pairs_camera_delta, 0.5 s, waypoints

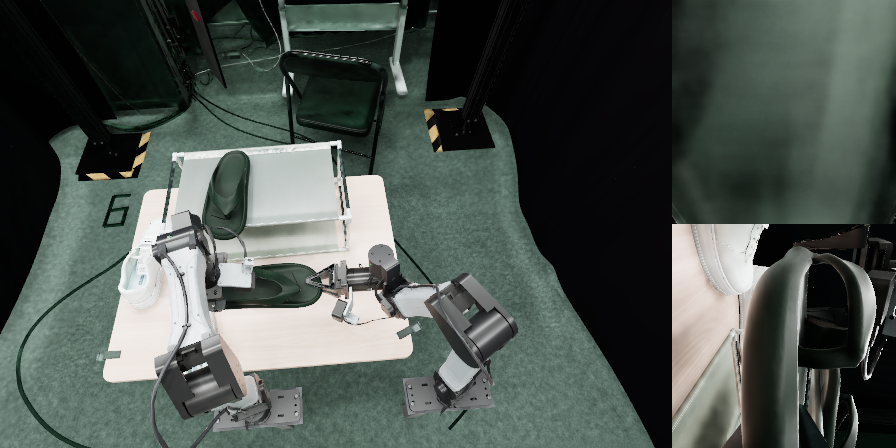R -58 142 895, -99 8 9, -11 -48 -87, 15. L -280 159 880, 0 50 87, 11 86 -50, 87. Camera 995, -1 -51 -86

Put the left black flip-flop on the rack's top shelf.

R: position x=+1 y=+1 z=+1 rotation rx=-1.1 ry=+0.4 rz=-0.2 grip=-15 | L: position x=+0 y=-1 z=+1 grip=+12
